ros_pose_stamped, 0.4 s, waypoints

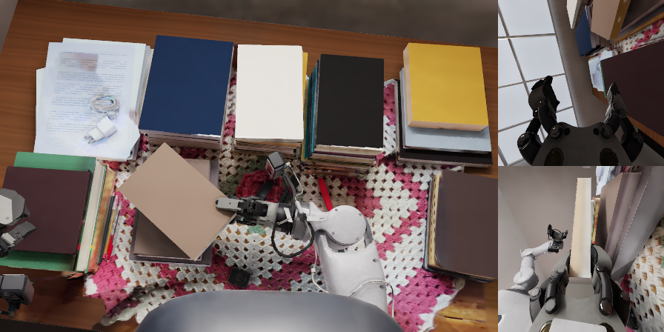R 373 73 115, 14 99 1, 1 1 -100, 33. L 310 386 265, 77 -54 -34, -28 19 -94, 95. Camera 188 6 1001, 29 2 -96, 6 -100 0
right_pose: {position: {x: 0.3728, y: 0.0731, z: 0.1147}, orientation: {x: -0.700, y: 0.049, z: -0.053, w: 0.710}}
right_gripper: {position: 0.0331}
left_pose: {position: {x: 0.3096, y: 0.3857, z: 0.2651}, orientation: {x: -0.379, y: 0.726, z: -0.510, w: 0.263}}
left_gripper: {position: 0.0947}

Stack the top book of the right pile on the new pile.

right_pose: {position: {x: 0.3751, y: 0.0937, z: 0.0870}, orientation: {x: -0.719, y: 0.035, z: -0.030, w: 0.693}}
right_gripper: {position: 0.0237}
left_pose: {position: {x: 0.3096, y: 0.3857, z: 0.2651}, orientation: {x: -0.378, y: 0.726, z: -0.510, w: 0.263}}
left_gripper: {position: 0.0953}
